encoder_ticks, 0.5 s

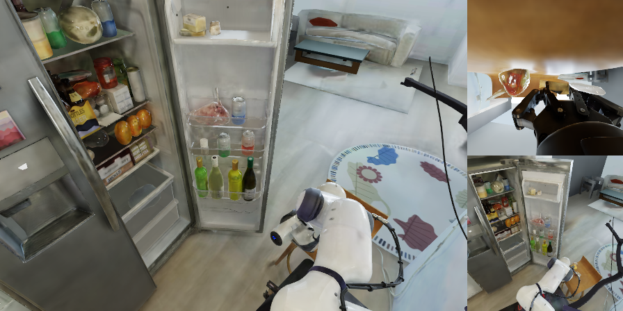R joints -63 86 12 -78 -147 119 158, 353 -625 629, 3 -93 -37, 100 3 -1, 43. Camera 33 238 1756, 55 -51 -66, -68 -74 0
1330,3024,2184,1161,372,3399,3840,43

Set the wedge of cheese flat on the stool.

1333,3057,2187,1196,363,3401,3843,4
